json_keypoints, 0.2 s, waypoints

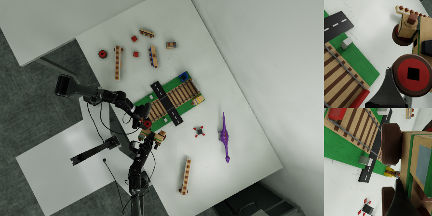R 199 -72 182, 70 50 -51, 37 36 86, 31. L 202 2 197, 19 -73 -66, -61 -62 50, 51. Camera 294 -5 1331, 2 4 -100, 88 -47 0
{"right": {"points": [114.9, -132.3, 243.0, 189.6, -81.3, 160.1, 208.3, -63.0, 204.0]}, "left": {"points": [179.6, 88.9, 276.2, 180.5, -20.0, 214.7, 223.5, 23.6, 178.9]}}

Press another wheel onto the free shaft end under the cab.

{"right": {"points": [116.0, -131.4, 251.0, 197.6, -73.4, 184.0, 204.8, -66.9, 201.5]}, "left": {"points": [174.9, 86.3, 266.7, 183.0, -8.5, 192.0, 201.3, 10.0, 176.6]}}
